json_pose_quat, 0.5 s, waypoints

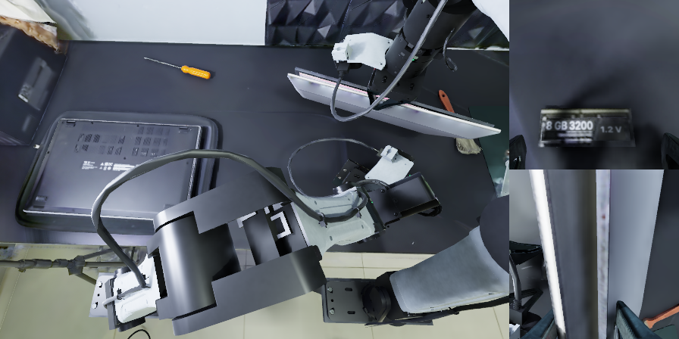R 350 -206 198, 9 -8 -99, 93 -36 11, 33. L 257 -248 25, 63 -39 -67, -53 -85 -1, 88. Camera 57 15 558, 37 0 -93, 2 -100 0
{"right": {"position": [0.350, -0.206, 0.198], "rotation": [0.057, 0.823, 0.564, 0.017], "gripper": 0.033}, "left": {"position": [0.257, -0.248, 0.025], "rotation": [0.107, 0.878, -0.257, 0.390], "gripper": 0.088}}

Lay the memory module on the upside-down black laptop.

{"right": {"gripper": 0.025}, "left": {"position": [0.273, -0.255, 0.010], "rotation": [0.104, 0.879, -0.262, 0.385], "gripper": 0.082}}
